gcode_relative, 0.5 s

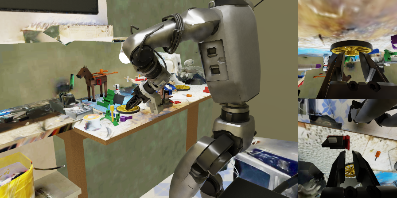R 168 -255 64, 1 4 -100, -19 98 4, 14. L 242 177 25, 68 20 -71, -27 96 1, 30. Camera -363 749 302, 64 -71 -29, -74 -67 0

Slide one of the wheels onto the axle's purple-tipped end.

T1 G91 G1 X0.0 Y0.0 Z0.0 A0.0 B0.0 C0.0 S15.0
T2 G91 G1 X2.5 Y0.1 Z1.2 A0.0 B0.0 C0.0 S30.5
